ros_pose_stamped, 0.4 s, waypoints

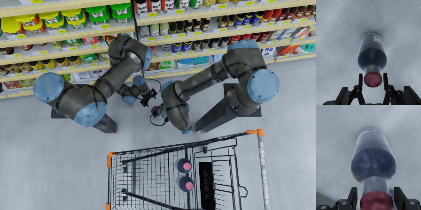R 119 -6 -1293, 23 25 -94, -74 67 0, 55. L 159 38 -1197, -22 -25 -94, 75 -67 0, 79. Camera -261 6 474, 23 -1 -97, -1 -100 1
right_pose: {position: {x: 0.1187, y: -0.0063, z: -1.2927}, orientation: {x: -0.401, y: 0.899, z: 0.070, w: 0.159}}
right_gripper: {position: 0.0551}
left_pose: {position: {x: 0.1587, y: 0.0375, z: -1.1967}, orientation: {x: 0.900, y: 0.403, z: -0.153, w: 0.068}}
left_gripper: {position: 0.0788}

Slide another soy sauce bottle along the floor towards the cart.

right_pose: {position: {x: 0.1187, y: -0.0063, z: -1.3007}, orientation: {x: -0.399, y: 0.900, z: 0.071, w: 0.161}}
right_gripper: {position: 0.0788}
left_pose: {position: {x: 0.1582, y: 0.0379, z: -1.1965}, orientation: {x: 0.902, y: 0.401, z: -0.149, w: 0.063}}
left_gripper: {position: 0.0782}
